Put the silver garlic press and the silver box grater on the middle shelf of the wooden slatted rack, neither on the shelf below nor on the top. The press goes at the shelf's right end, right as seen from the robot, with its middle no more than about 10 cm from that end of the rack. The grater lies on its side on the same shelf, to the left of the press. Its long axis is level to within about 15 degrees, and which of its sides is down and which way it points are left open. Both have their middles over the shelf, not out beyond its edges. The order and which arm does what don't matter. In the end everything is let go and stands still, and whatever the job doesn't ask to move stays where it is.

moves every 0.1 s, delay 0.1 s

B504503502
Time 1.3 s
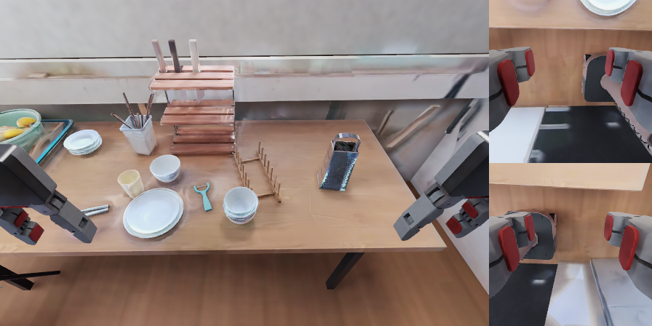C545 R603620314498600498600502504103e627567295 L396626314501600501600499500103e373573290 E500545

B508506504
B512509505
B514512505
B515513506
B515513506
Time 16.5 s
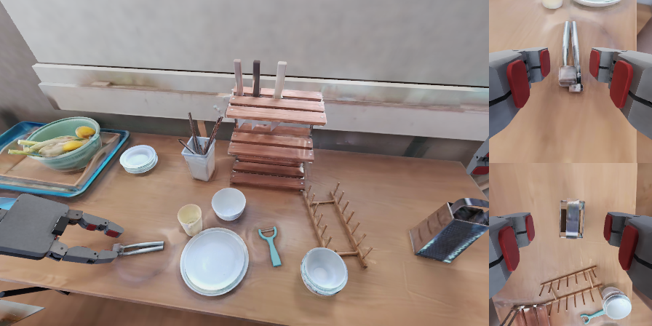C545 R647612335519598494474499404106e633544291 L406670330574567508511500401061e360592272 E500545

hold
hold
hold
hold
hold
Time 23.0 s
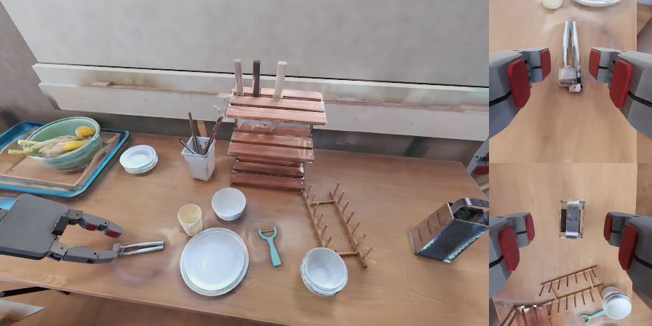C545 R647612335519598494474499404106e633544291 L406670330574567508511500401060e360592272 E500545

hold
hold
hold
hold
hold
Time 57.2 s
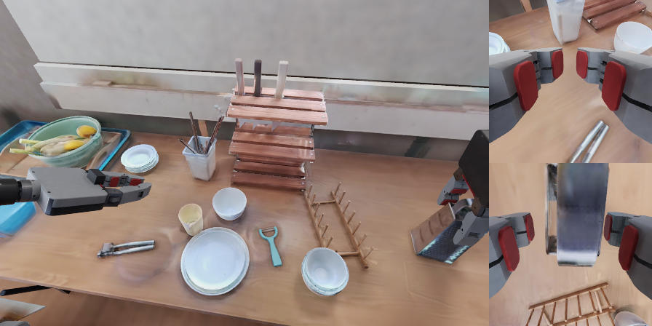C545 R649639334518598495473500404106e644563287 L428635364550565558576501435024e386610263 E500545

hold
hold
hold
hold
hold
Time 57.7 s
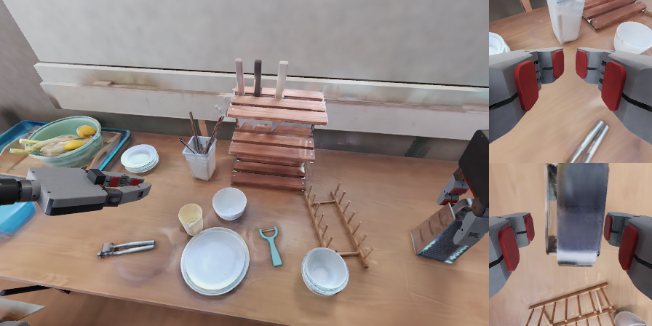C545 R649639334518598495473500404106e644563287 L428635364550565558576501435022e386610263 E500545

hold
hold
hold
hold
hold
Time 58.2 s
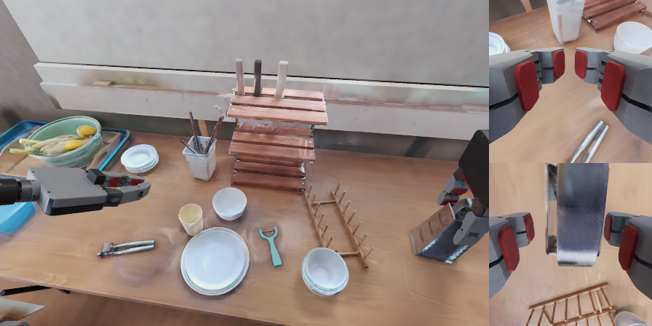C545 R649639334518598495473500404106e644563287 L428635364550565558576501435023e386610263 E500545

hold
hold
hold
hold
hold
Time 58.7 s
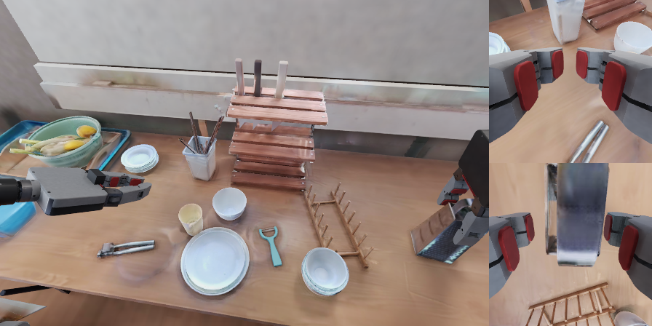C545 R649639334518598495473500404106e644563287 L428635364550565558576501435024e386610263 E500545

hold
hold
hold
hold
hold
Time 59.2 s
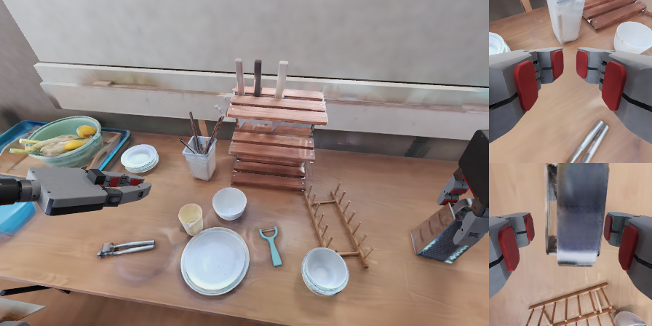C545 R649639334518598495473500404106e644563287 L428635364550565558576501435022e386610263 E500545

hold
hold
hold
hold
hold
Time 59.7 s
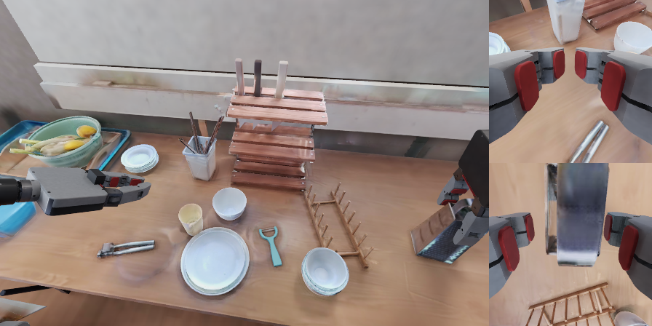C545 R649639334518598495473500404106e644563287 L428635364550565558576501435023e386610263 E500545

hold
hold
hold
hold
hold
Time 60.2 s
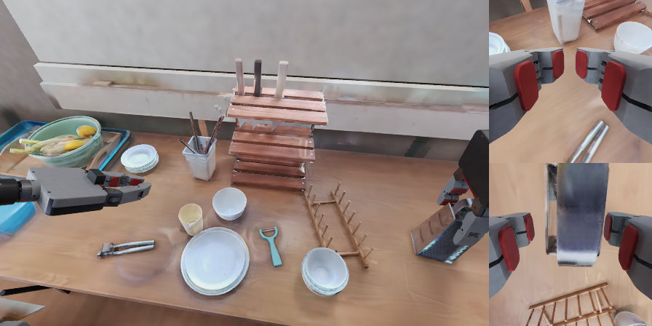C545 R649639334518598495473500404106e644563287 L428635364550565558576501435024e386610263 E500545

hold
hold
hold
hold
hold
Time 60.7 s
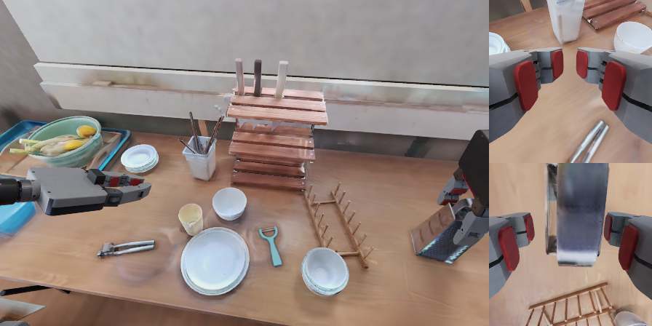C545 R649639334518598495473500404106e644563287 L428635364550565558576501435023e386610263 E500545

hold
hold
hold
hold
hold
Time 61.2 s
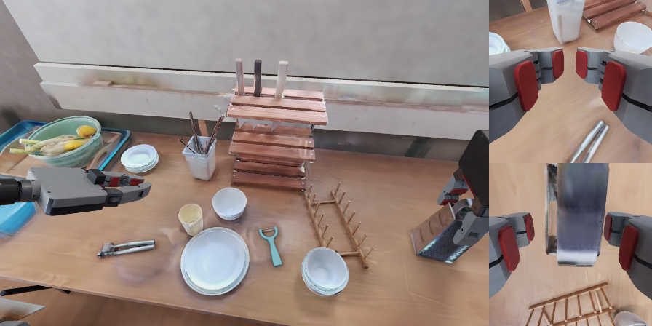C545 R649639334518598495473500404106e644563287 L428635364550565558576501435021e386610263 E500545

hold
hold
hold
hold
hold
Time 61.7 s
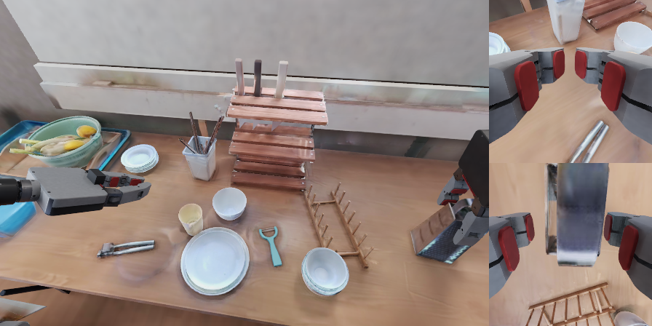C545 R649639334518598495473500404106e644563287 L428635364550565558576501435024e386610263 E500545

hold
hold
hold
hold
hold
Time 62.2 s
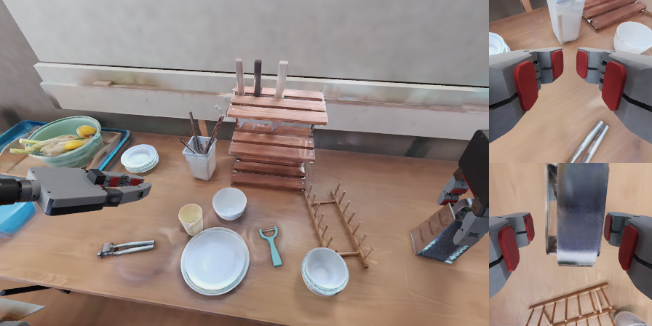C545 R649639334518598495473500404106e644563287 L428635364550565558576501435024e386610263 E500545

hold
hold
hold
hold
hold
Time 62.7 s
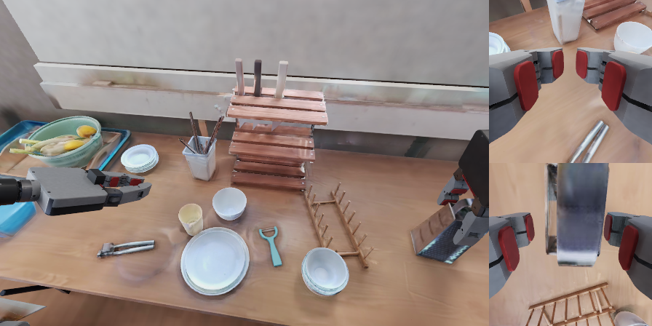C545 R649639334518598495473500404106e644563287 L428635364550565558576501435022e386610263 E500545

hold
hold
hold
hold
hold
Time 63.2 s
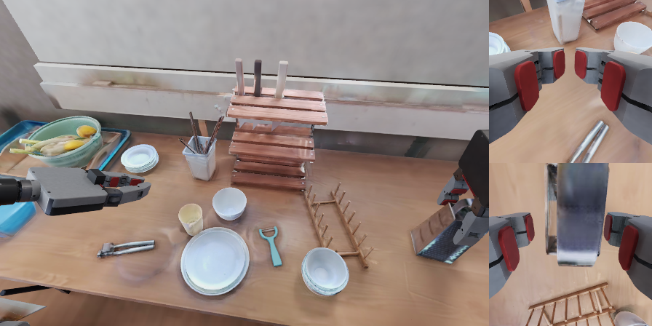C545 R649639334518598495473500404106e644563287 L428635364550565558576501435024e386610263 E500545

hold
hold
hold
hold
hold
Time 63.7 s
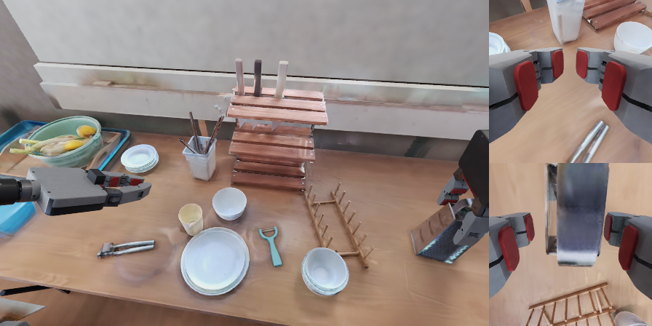C545 R649639334518598495473500404106e644563287 L428635364550565558576501435024e386610263 E500545

hold
hold
hold
hold
hold
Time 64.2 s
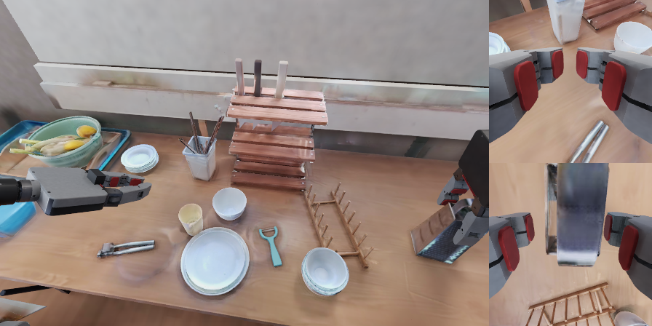C545 R649639334518598495473500404106e644563287 L428635364550565558576501435022e386610263 E500545

hold
hold
hold
hold
hold
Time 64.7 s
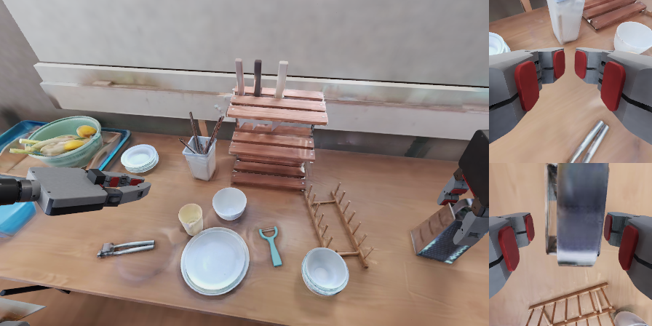C545 R649639334518598495473500404106e644563287 L428635364550565558576501435023e386610263 E500545

hold
hold
hold
hold
hold
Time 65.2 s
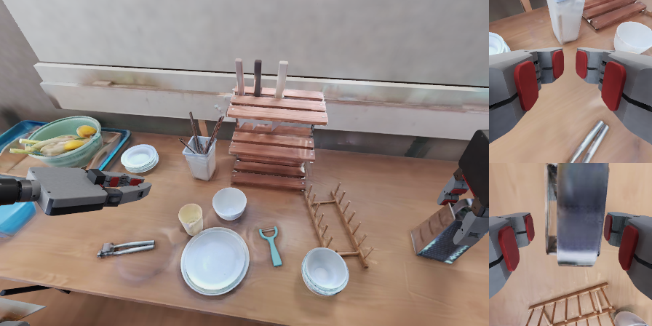C545 R649639334518598495473500404106e644563287 L428635364550565558576501435024e386610263 E500545

hold
hold
hold
hold
hold
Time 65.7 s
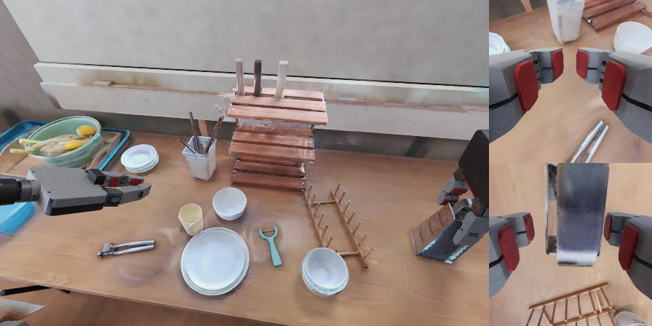C545 R649639334518598495473500404106e644563287 L428635364550565558576501435024e386610263 E500545

hold
hold
hold
hold
hold
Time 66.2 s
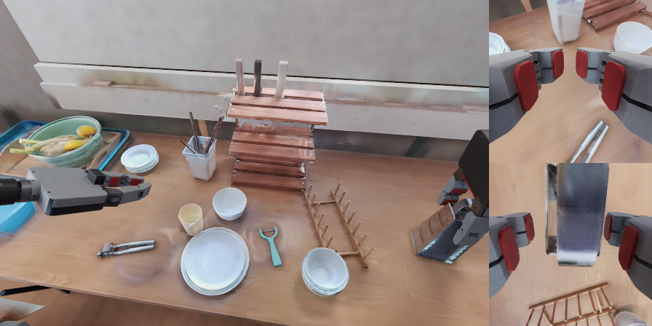C545 R649639334518598495473500404106e644563287 L428635364550565558576501435023e386610263 E500545

hold
hold
hold
hold
hold
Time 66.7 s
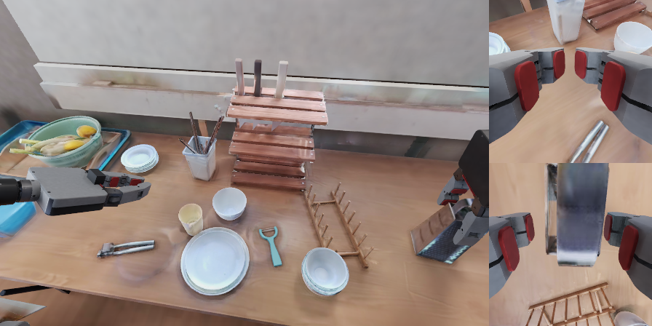C545 R649639334518598495473500404106e644563287 L428635364550565558576501435023e386610263 E500545

hold
hold
hold
hold
hold
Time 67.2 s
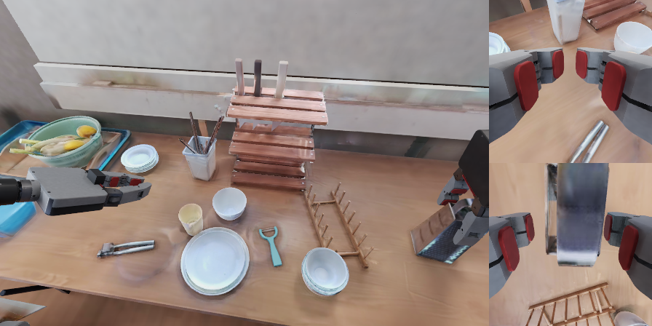C545 R650639334518598495473500404106e644563287 L428635364550565558576501435024e386610263 E500545

hold
hold
hold
hold
hold
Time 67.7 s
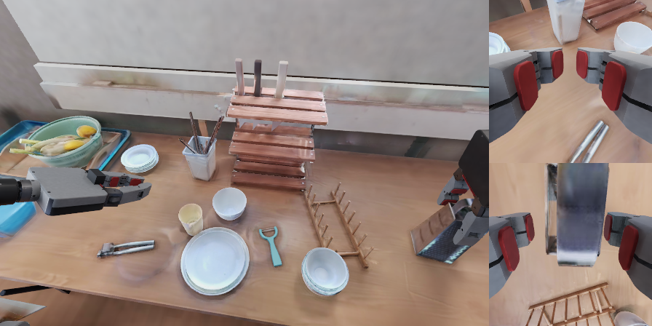C545 R650639334518598495473500404106e644563287 L428635364550565558576501435022e386610263 E500545

hold
hold
hold
hold
hold
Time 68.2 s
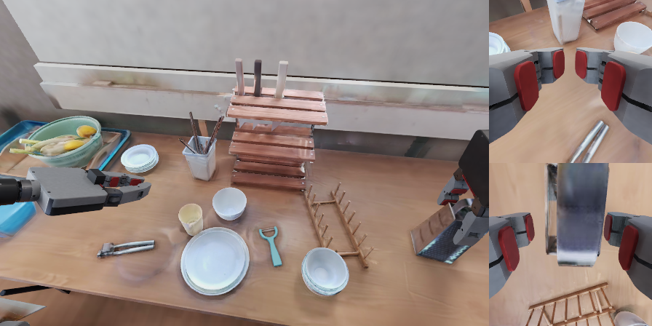C545 R650639334518598495473500404106e644563287 L428635364550565558576501435022e386610263 E500545

hold
hold
hold
hold
hold
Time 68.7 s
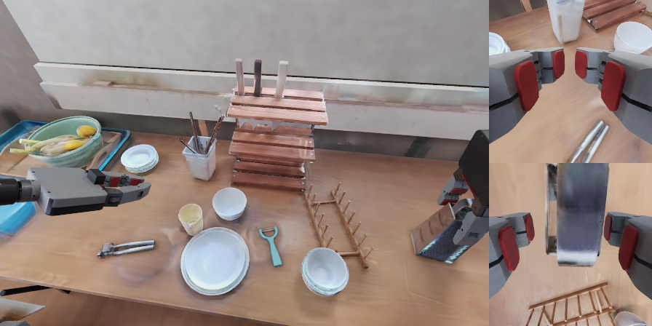C545 R650639334518598495473500404106e644563287 L428635364550565558576501435024e386610263 E500545

hold
hold
hold
hold
hold
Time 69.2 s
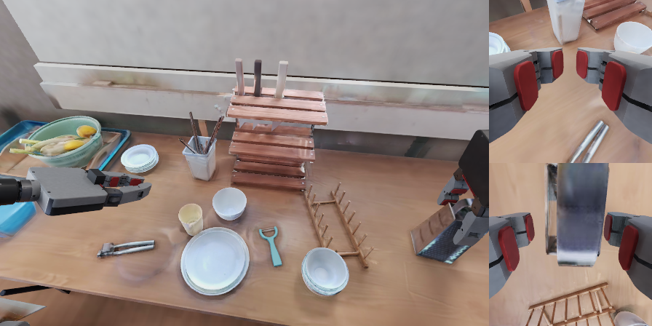C545 R650639334518598495473500404106e644563287 L428635364550565558576501435024e386610263 E500545

hold
hold
hold
hold
hold
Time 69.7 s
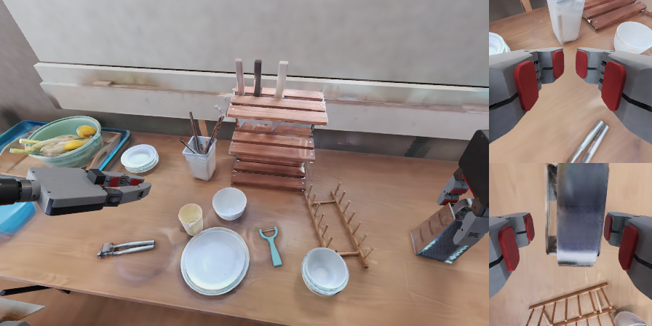C545 R650639334518598495473500404106e644563287 L428635364550565558576501435022e386610263 E500545

hold
hold
hold
hold
hold
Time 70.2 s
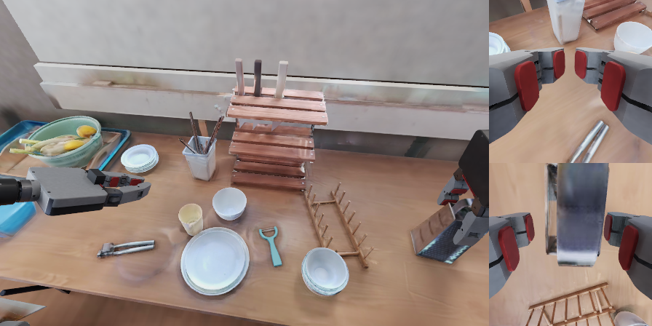C545 R650639334518598495473500404106e644563287 L428635364550565558576501435024e386610263 E500545

hold
hold
hold
hold
hold
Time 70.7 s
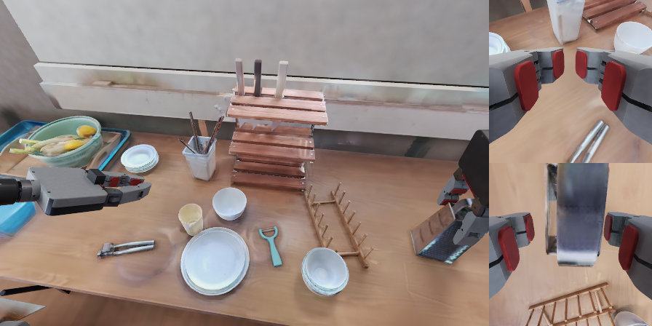C545 R650639334518598495473500404106e644563287 L428635364550565558576501435024e386610263 E500545

hold
hold
hold
hold
hold
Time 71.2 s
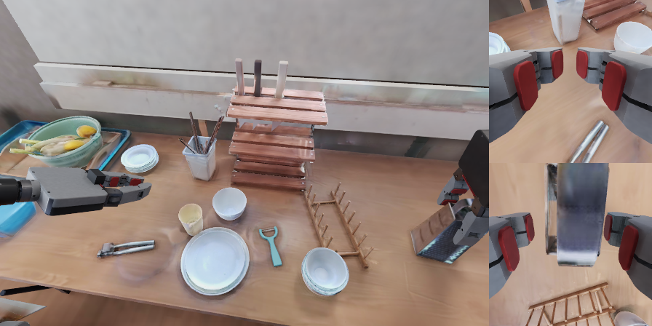C545 R650639334518598495473500404106e644563287 L428635364550565558576501435024e386610263 E500545

hold
hold
hold
hold
hold
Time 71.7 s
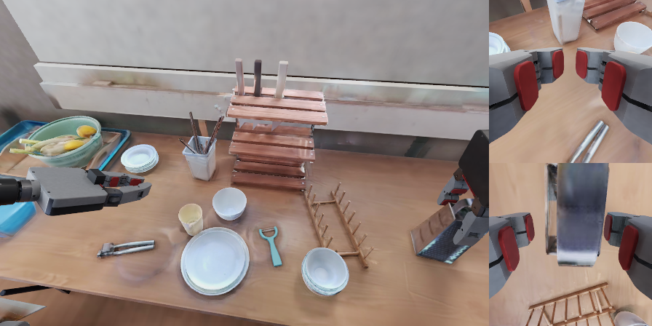C545 R650639334518598495473500404106e644563287 L428635364550565558576501435022e386610263 E500545

hold
R503501497500501499487
R505501494500501499487
R503500496500500500460
R502500498500500500460
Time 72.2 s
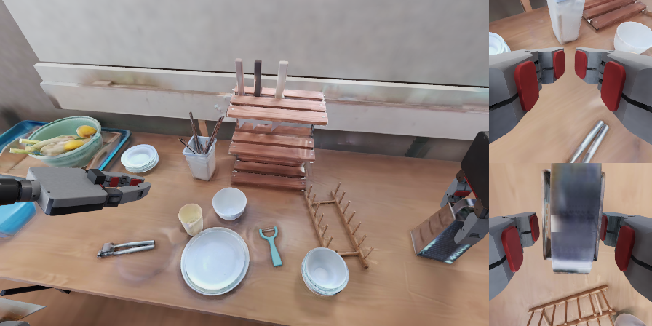C545 R651639333519598494472500404063e645563287 L428635364550565558576501435023e386610263 E500545

R501500500500500500460
R500500500500500500463
R500500500500500500467
R500501500500500500469
R500501500500500500469
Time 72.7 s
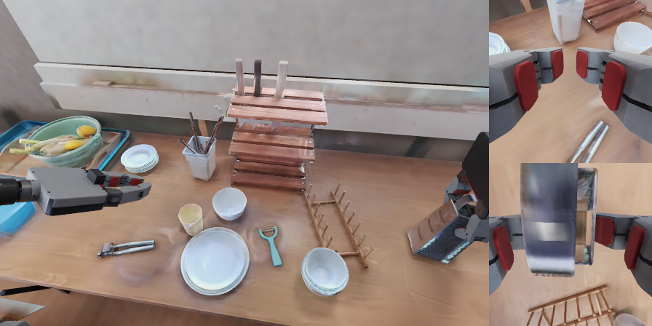C545 R651639333519598494473500404040e645563286 L428635364550565558576501435024e386610263 E500545

R500500500500500500469
hold
hold
hold
hold
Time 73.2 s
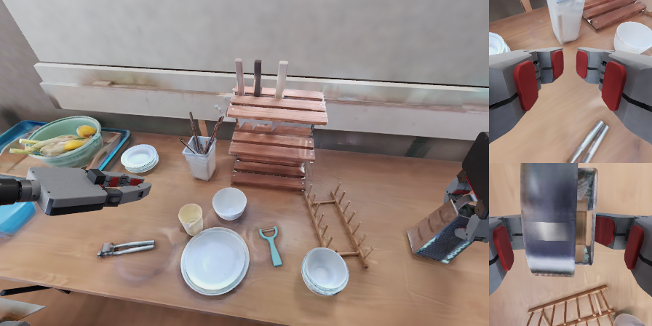C545 R651639333519598494473500404040e645563286 L428635364550565558576501435022e386610263 E500545

hold
hold
hold
hold
hold
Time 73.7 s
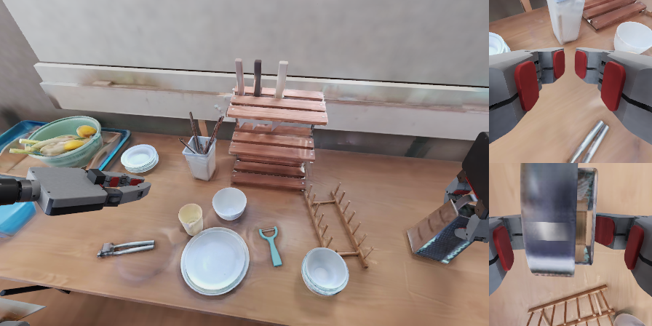C545 R651639333519598494473500404040e645563286 L428635364550565558576501435023e386610263 E500545

hold
hold
hold
hold
hold
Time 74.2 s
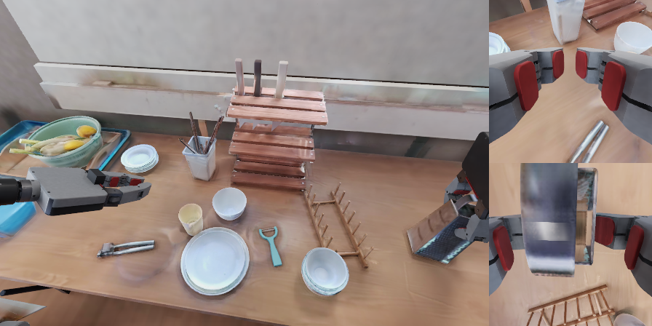C545 R651639333519598494473500404040e645563286 L428635364550565558576501435024e386610263 E500545

hold
hold
hold
hold
hold
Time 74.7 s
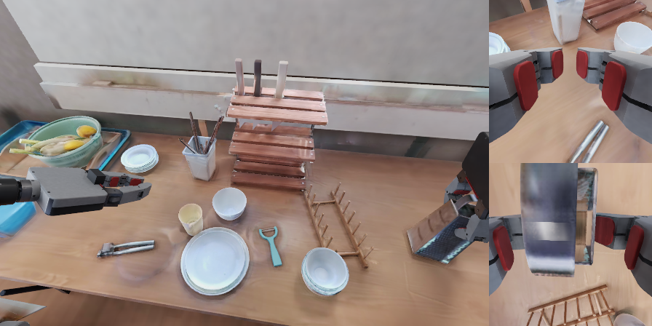C545 R651639333519598494473500404040e645563286 L428635364550565558576501435024e386610263 E500545

hold
hold
hold
hold
hold
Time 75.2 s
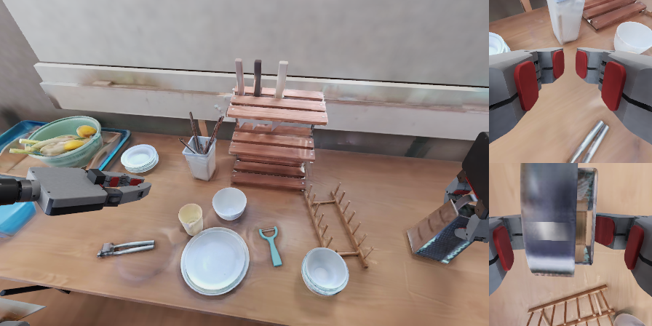C545 R651639333519598494473500404040e645563286 L428635364550565558576501435021e386610263 E500545

hold
hold
hold
hold
hold
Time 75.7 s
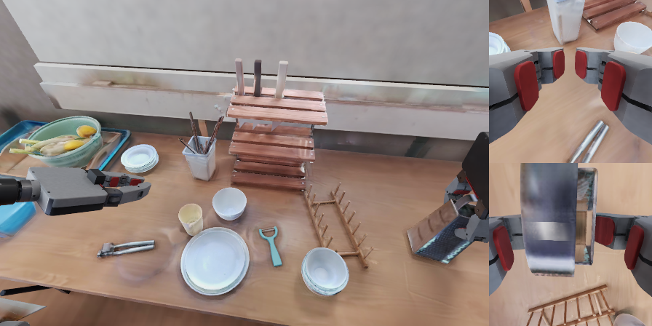C545 R651639333519598494473500404040e645563286 L428635364550565558576501435024e386610263 E500545

hold
hold
hold
hold
hold
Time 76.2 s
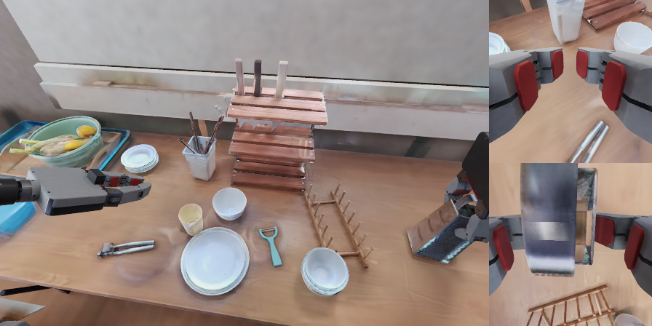C545 R651639333519598494473500404040e645563286 L428635364550565558576501435024e386610263 E500545

hold
hold
hold
hold
hold
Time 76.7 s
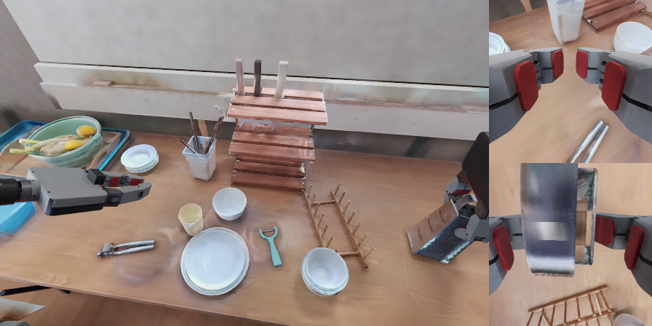C545 R651639333519598494473500404040e645563286 L428635364550565558576501435022e386610263 E500545

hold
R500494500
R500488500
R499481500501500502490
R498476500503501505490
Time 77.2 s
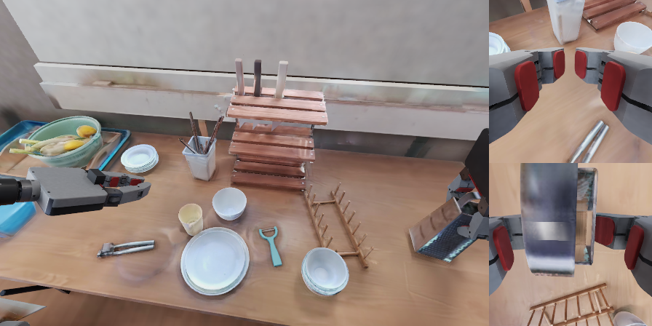C545 R651634333518598495473500404040e646561286 L428635364550565558576501435023e386610263 E500545

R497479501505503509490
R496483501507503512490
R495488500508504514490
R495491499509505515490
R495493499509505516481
